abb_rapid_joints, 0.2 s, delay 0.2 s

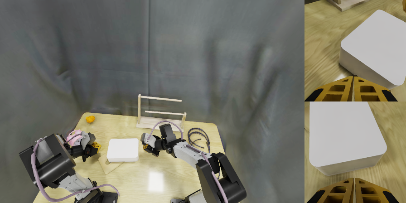R joints 27 88 41 -6 -39 -45, 255 24 78, 11 78 -61, 99 -10 5, 0. L joints 49 96 47 -66 58 106, 227 280 83, 50 -72 -49, -74 -64 19, 0. Camera -71 -19 808, 68 3 -73, 8 -100 3
T_ROB_R: MoveAbsJ [27.4,88.3,41.1,-6.5,-39.5,-44.9], vmax, fine, tool0;
T_ROB_R: g_MoveTo 0.0;
T_ROB_L: MoveAbsJ [49.4,95.7,46.9,-66.1,58.0,105.9], vmax, fine, tool0;
T_ROB_L: g_MoveTo 0.0;

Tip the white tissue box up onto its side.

T_ROB_R: MoveAbsJ [27.6,90.0,39.6,-2.9,-39.1,-44.4], vmax, fine, tool0;
T_ROB_L: MoveAbsJ [48.8,96.9,45.0,-62.2,58.0,104.8], vmax, fine, tool0;
